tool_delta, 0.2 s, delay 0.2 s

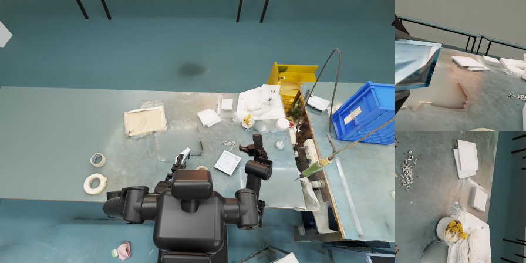R 321 1163 567, -18 59 79, 98 0 22, 107. L -98 1228 480, 25 30 92, 19 92 -35, 63. Camera 1335, 0 87 49, 100 0 0

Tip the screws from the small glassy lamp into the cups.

L458492515500491464459
